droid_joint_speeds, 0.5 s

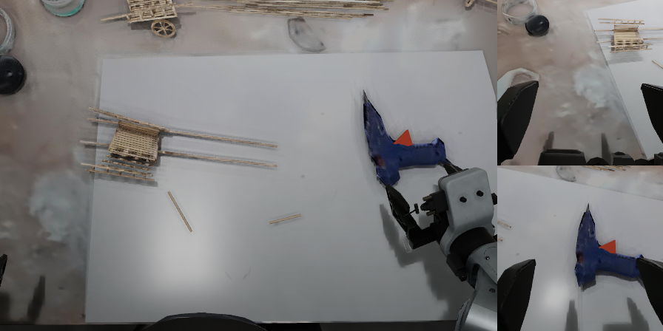R joints -8 -37 -35 -39 15 74 54, 262 -245 137, 73 31 -60, 36 -93 -4, 76. L joints 15 38 77 -50 -14 78 -84, 152 292 182, 78 -25 -57, -28 -96 4, 82. Camera 150 6 876, 16 -4 -99, 4 -100 5

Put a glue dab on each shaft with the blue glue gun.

[-0.19, -0.02, 0.27, 0.23, 0.03, -0.04, -0.25, 0.07, 0.00, 0.00, 0.00, 0.00, 0.00, 0.00, 0.00, 0.00]
